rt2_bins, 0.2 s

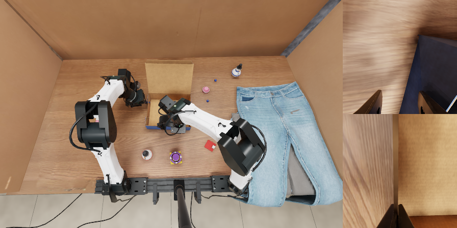R 270 -4 64, 4 0 -100, 100 -6 4, 3. L 415 182 47, 5 -37 -93, 12 -92 37, 34. Camera 43 25 826, 36 0 -93, -3 -100 -1

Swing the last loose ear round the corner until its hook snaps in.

0 128 128 128 128 128 128 255 128 128 128 128 128 128 161
